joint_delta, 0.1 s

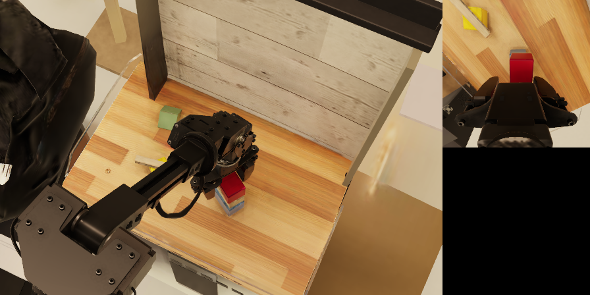R joints -9 7 32 1 52 -66, 270 -44 81, -2 0 -100, 83 -56 -2, 44. Camera 9 -160 886, 35 16 -92, 42 -91 0

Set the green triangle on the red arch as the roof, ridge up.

R541485458504540611507
